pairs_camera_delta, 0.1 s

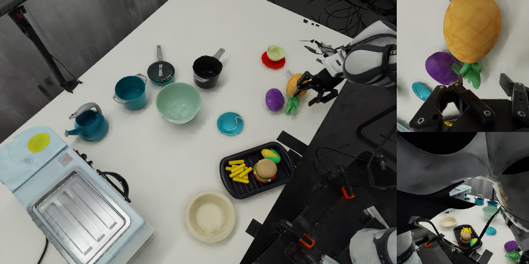R 390 -123 993, -42 48 77, 86 49 16, 66. Camera 890, 0 -45 -89

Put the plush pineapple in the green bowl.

position x=-16 y=+1 z=+14 rotation rx=-1.3 ry=-3.1 rz=+0.4 grip=-1
